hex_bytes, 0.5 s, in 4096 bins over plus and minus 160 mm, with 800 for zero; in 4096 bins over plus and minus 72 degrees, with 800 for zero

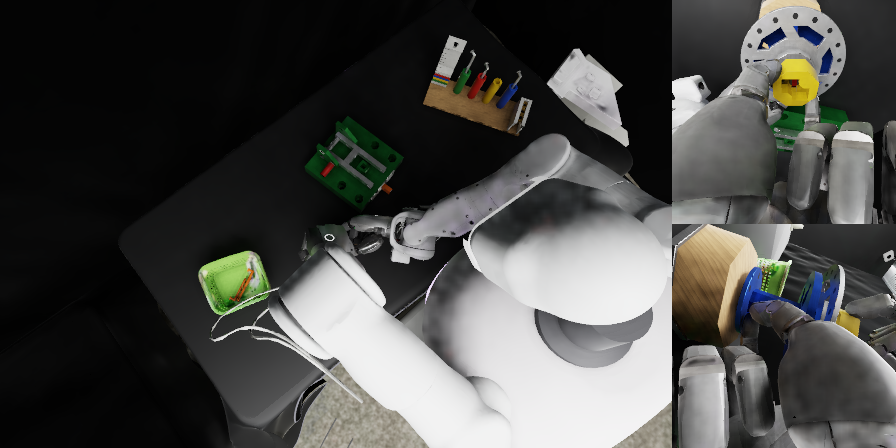R -7 1147 157, -71 34 -61, 44 -47 -77, 0, tips -36 -93 188, -35 -96 188, -22 -78 94, -2 -80 88, 17 -86 79. L -23 1056 147, -18 98 -8, -41 -1 91, 40, tips -54 72 192, -54 124 193, -27 82 91, -7 83 86, 12 89 76. Camera 1208, -1 98 20, 100 1 0

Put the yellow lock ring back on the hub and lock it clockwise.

800800800800800800FFF8008008008008008008008008008008008008008008007F87FD84B800800800FFF800800800800800800800800800800800800800800800
